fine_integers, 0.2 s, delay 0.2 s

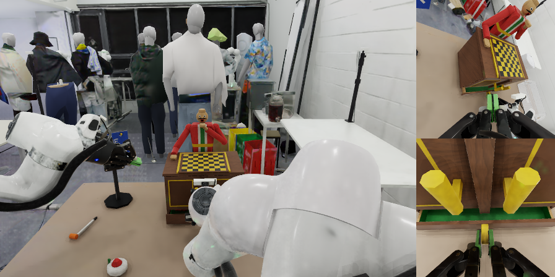R 484 -3 41, 72 3 -69, 4 -100 -1, 13. L 462 207 280, 60 -60 -53, -11 -71 69, 0. Camera -309 -22 623, 94 0 -33, 0 -100 -1
48442,-292,4139,-28674,-508,-12321,1340,46205,20737,28020,22319,1863,8101,37

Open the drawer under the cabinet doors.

42536,-485,4046,-28747,-471,-12278,0,46196,20726,28006,22317,1865,8100,0
